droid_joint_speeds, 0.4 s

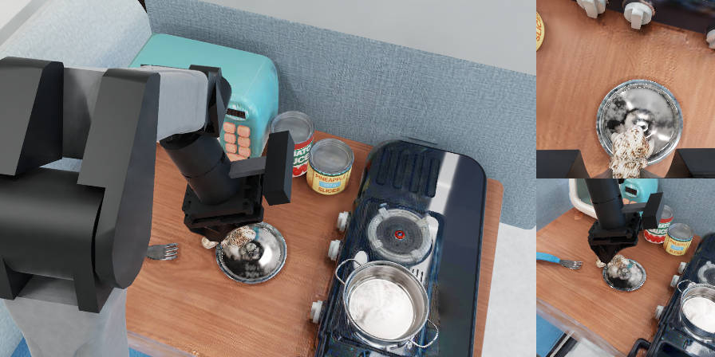R joints 12 113 72 -50 20 86, 335 53 23, 5 -33 -94, -96 -27 5, 23. Camera 16 -144 649, 55 21 -81, 35 -94 0

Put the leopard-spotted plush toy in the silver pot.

[-0.30, -0.31, 0.01, -0.14, -0.03, -0.51, 1.00]
